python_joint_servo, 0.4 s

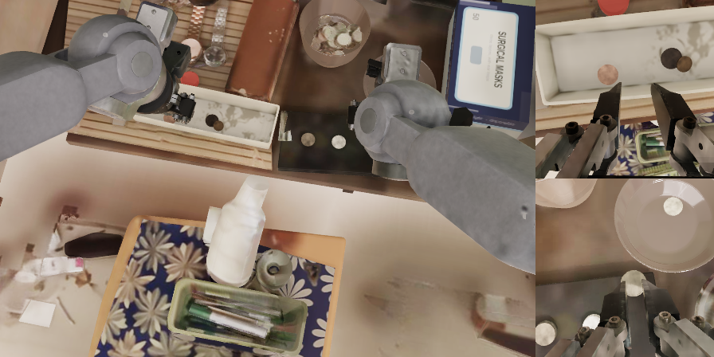R joints -129 -65 70 82 155 -20 33, 650 -164 59, 42 1 -91, 4 -100 1, 15. L joints 135 66 -83 -76 -150 41 -34, 611 130 60, 22 -6 -97, -21 -98 2, 25. Camera 251 -54 950, 30 4 -95, 13 -99 0
right.servo_j([-2.258, -1.127, 1.216, 1.430, 2.705, -0.346, 0.567])
right.gripper.move(0.015)
left.servo_j([2.356, 1.157, -1.440, -1.330, -2.613, 0.719, -0.595])
left.gripper.move(0.025)

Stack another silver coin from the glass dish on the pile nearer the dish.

right.servo_j([-2.259, -1.096, 1.307, 1.624, 2.717, -0.234, 0.717])
right.gripper.move(0.006)
left.servo_j([2.304, 1.174, -1.329, -1.304, -2.641, 0.725, -0.524])
left.gripper.move(0.026)
